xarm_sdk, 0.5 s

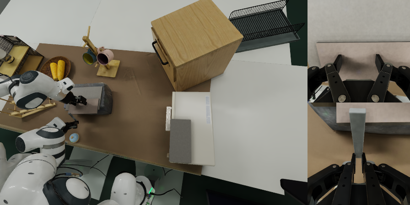R 314 87 70, 46 6 -89, 17 -98 3, 14. L 430 53 137, 1 -1 -100, 19 -98 1, 71. Camera 255 -583 921, 30 20 -93, 20 -97 -15
right.set_servo_cartesian([314.3, 87.4, 69.6, 178.3, -27.6, 10.8])
right.set_gripper_position(136)
left.set_servo_cartesian([429.9, 52.5, 136.7, 179.4, -0.2, 11.0])
left.set_gripper_position(685)

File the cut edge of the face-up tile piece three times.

right.set_servo_cartesian([328.1, 16.2, 71.0, 179.8, -20.7, 11.4])
right.set_gripper_position(0)
left.set_servo_cartesian([430.9, 50.3, 131.7, 179.8, 0.1, 10.9])
left.set_gripper_position(683)
